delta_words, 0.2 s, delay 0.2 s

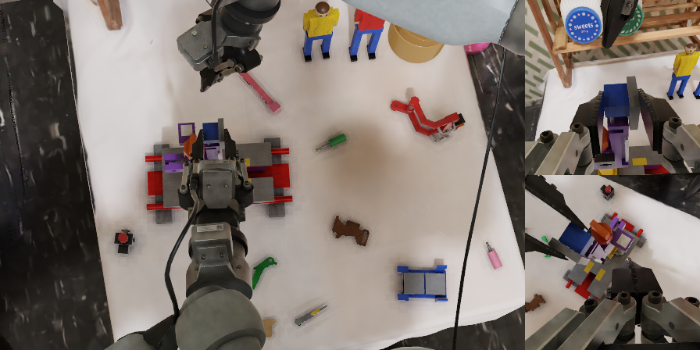R -74 1051 379, -33 91 -26, -62 0 79, 0. L -64 1071 319, -7 47 88, 100 1 7, 28. Camera 1359, 0 97 24, 100 0 0

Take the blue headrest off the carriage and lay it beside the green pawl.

L up 38 near 7 tipnear 3 ccw 2 tipright 4 close 28
